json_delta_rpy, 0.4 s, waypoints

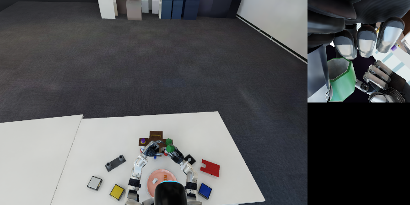R 327 -65 237, -9 58 81, -89 -41 20, 39, tips -14 -72 126, -15 -124 125, -1 -82 78, 13 -84 73, 29 -89 66. L 331 -15 244, -15 -98 16, 90 -6 43, 49, tips 17 58 136, 16 121 134, 20 80 82, 32 83 74, 44 86 63. Camera -127 66 1125, 68 -3 -73, -1 -100 3

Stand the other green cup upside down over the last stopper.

{"right": {"position": {"x": -2.4, "y": 7.0, "z": 5.7}, "rotation": {"roll": 0.5, "pitch": -1.1, "yaw": 1.3}, "grip": 0.00, "thumb": {"thumb_x": 0.0, "thumb_y": 0.1, "thumb_z": 0.0}, "index": {"index_x": 0.0, "index_y": 0.1, "index_z": 0.0}, "middle": {"middle_x": 0.0, "middle_y": 0.0, "middle_z": 0.1}}, "left": {"position": {"x": -0.1, "y": -0.2, "z": 0.0}, "rotation": {"roll": 0.0, "pitch": -0.4, "yaw": 0.4}, "grip": 0.63, "thumb": {"thumb_x": 0.2, "thumb_y": 0.8, "thumb_z": -0.1}, "index": {"index_x": 0.0, "index_y": -0.2, "index_z": 0.0}}}
